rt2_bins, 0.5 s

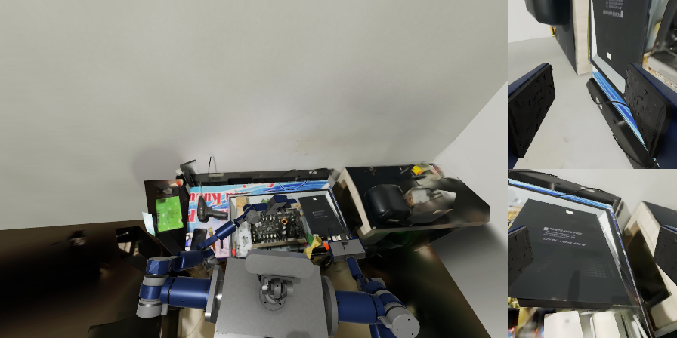R 391 -390 153, 94 2 -35, 12 -96 27, 86. L 528 -141 164, 39 -83 -39, -8 40 -91, 49. Camera -90 54 1206, 64 4 -77, 7 -100 1

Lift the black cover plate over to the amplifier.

0 128 128 128 128 128 128 0 131 123 131 123 126 126 107
